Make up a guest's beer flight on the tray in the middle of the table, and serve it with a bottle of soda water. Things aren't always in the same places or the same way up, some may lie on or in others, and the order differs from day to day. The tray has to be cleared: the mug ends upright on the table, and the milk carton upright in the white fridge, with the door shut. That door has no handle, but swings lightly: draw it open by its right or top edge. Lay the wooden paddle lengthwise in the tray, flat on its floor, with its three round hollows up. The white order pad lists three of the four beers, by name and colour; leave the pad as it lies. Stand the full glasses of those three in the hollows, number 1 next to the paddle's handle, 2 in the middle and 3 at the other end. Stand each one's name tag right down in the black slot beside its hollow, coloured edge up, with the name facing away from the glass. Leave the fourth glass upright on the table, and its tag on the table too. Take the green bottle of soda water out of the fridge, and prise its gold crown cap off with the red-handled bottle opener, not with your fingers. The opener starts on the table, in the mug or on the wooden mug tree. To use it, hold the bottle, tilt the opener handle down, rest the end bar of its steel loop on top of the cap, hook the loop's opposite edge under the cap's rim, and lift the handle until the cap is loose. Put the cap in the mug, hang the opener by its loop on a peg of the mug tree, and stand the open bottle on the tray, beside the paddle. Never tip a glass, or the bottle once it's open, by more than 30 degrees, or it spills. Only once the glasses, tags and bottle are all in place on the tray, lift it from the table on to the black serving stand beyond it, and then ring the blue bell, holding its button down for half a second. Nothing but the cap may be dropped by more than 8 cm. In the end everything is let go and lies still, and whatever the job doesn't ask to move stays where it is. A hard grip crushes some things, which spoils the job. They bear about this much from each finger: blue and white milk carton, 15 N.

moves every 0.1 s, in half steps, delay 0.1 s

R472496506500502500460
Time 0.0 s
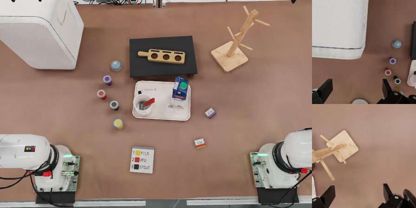C570 R639652411500600492600500497087e637592299 L383637400498600495600503504088e376590288

R442490511500504500460
R436490513500506500460
R420488519502508500467
R412486521502510500484
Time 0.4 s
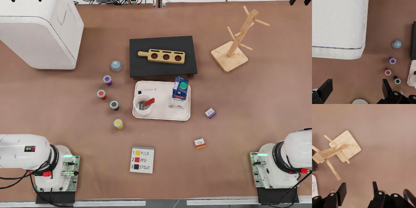C570 R633652412501600492600499497049e636592299 L383637400498600495600503504088e376590288

R404486523502512500489
R420488521500510500500
R418492519500510500500
R416494519500512500500
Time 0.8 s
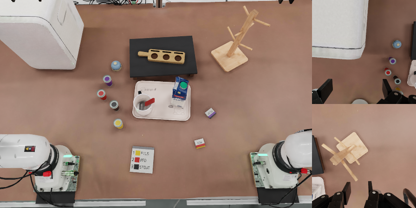C570 R619651414501600493600499494035e634593301 L383637400498600495600503504088e376590288

R408496517500512500500
R422496515500510500500
R420500511500510500500
R416502511500512500500
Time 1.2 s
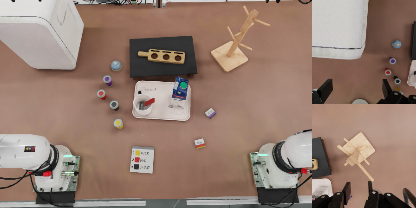C570 R608652415501600494600498491035e632594303 L383637400498600495600503504088e376590288

R408506509500512500500
R420504511502510500500
R418508509502510500500
R416510507502510500500
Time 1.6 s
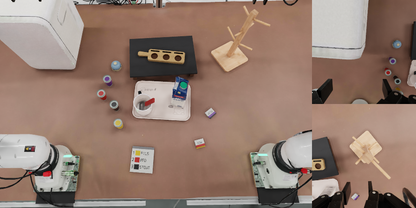C570 R596653415501600493599498487035e629595305 L383637400498600495600503504088e376590288

R410512505502512500500
R424508505502510500500
R420512503504510500500
R418514501504510498500
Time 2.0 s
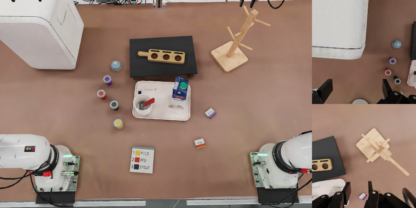C570 R584656414500600493599498484035e627595307 L383637400498600495600503504088e376590288

R410518497504510498500
R426516497502510498500
R426518497502510498500
R426520497504510498500
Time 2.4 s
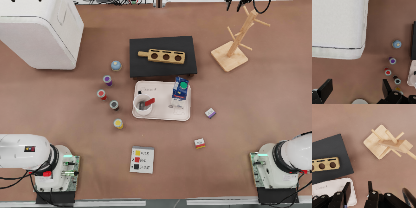C570 R572659412500600494598499481035e624596308 L383637400498600495600503504088e376590288

R418522495504510496500
R432518495504508496500
R430520491504508496500
R428522491506510496500
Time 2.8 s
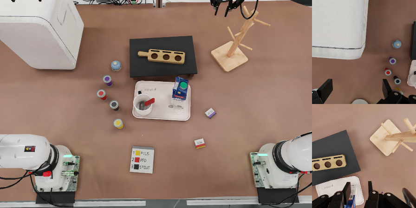C570 R561663409499600493598499478035e622597309 L383637400498600495600503504088e376590288

R422526489506510496500
R436524491506510496500
R436528487504508496500
R434530483504510496500
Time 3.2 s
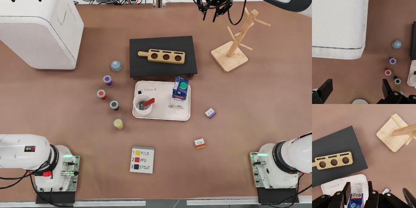C570 R549667406499600494597500475035e619598310 L383637400498600495600503504088e376590288

R428534479504510496500
R440530483506508494500
R438532479506508494500
R436534477506508496500
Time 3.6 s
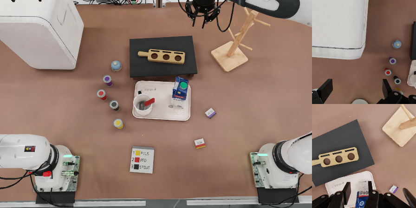C570 R538672402499600494596499472035e615600311 L383637400498600495600503504088e376590288

R430538473506510496500
R444532479506508496500
R442534475506508496500
R440536475506508496500
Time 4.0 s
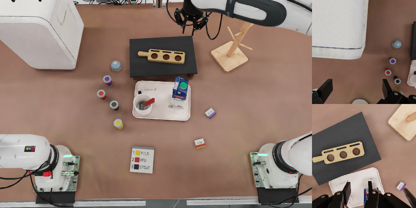C570 R528677397500600495595499470035e612601312 L383637400498600495600503504088e376590288

R432540469506510496500
R444532475506508496500
R442536473506508498500
R442538471506508498500
